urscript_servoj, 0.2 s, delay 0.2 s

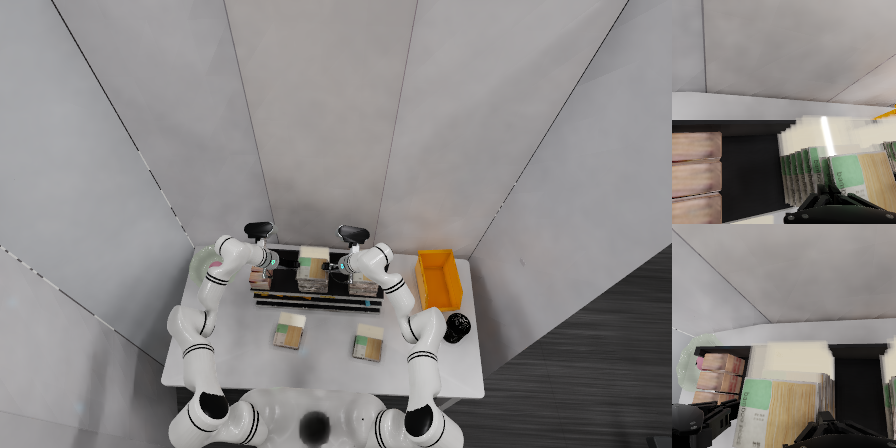R joints 73 103 -86 -66 -131 -91 218, 483 1 288, 31 39 -87, 12 -92 -37, 0. L joints -60 -89 84 69 117 93 -205, 485 115 289, 31 -41 -86, -15 -91 38, 0. Camera -99 -35 1416, 56 2 -83, 5 -100 1
servoj([1.2669, 1.7916, -1.4997, -1.1560, -2.2780, -1.5834, 3.8088]) # right
rq_move(255) # right
servoj([-1.0461, -1.5516, 1.4716, 1.2100, 2.0465, 1.6174, -3.5839]) # left
rq_move(255) # left

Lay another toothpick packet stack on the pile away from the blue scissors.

servoj([1.2773, 1.8144, -1.4995, -1.0322, -2.2792, -1.4825, 3.7274]) # right
servoj([-1.0687, -1.5892, 1.4836, 1.0822, 2.0587, 1.5351, -3.4979]) # left
